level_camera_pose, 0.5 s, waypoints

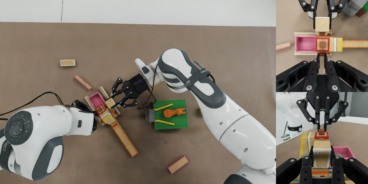R -92 722 63, -82 9 -56, -56 3 83, 32. L -161 717 16, 25 96 10, 57 -6 -82, 13. Camera 864, 2 99 15, 100 -2 0
R477681266418509444444503583032 L460679254525596510557494418013

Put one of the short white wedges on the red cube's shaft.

R476679265418508444443498582000 L461679254525596510557494418000
